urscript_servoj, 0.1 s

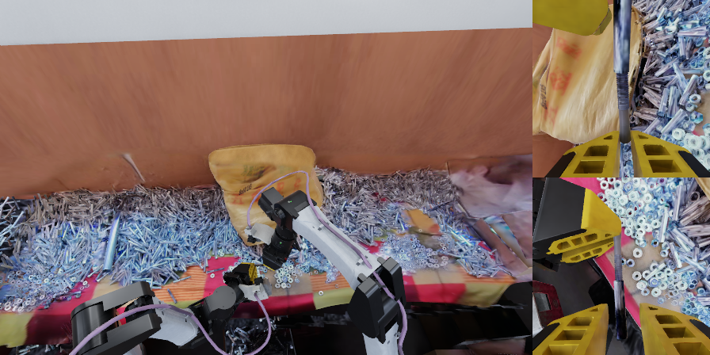R joints 40 117 113 -83 -15 -27, 280 -24 476, -13 22 -97, 91 -36 -21, 23. L joints -57 97 21 62 -31 50, 280 40 421, 89 -41 -20, -38 -41 -83, 7. Camera -63 -19 1189, 69 3 -73, 6 -100 1
servoj([0.6914, 2.0440, 1.9655, -1.4509, -0.2559, -0.4738]) # right
rq_move(192) # right
servoj([-0.9941, 1.6859, 0.3697, 1.0747, -0.5447, 0.8787]) # left
rq_move(235) # left

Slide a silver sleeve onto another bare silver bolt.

servoj([0.6904, 2.0511, 1.9736, -1.4782, -0.2559, -0.4733]) # right
rq_move(188) # right
rq_move(255) # left
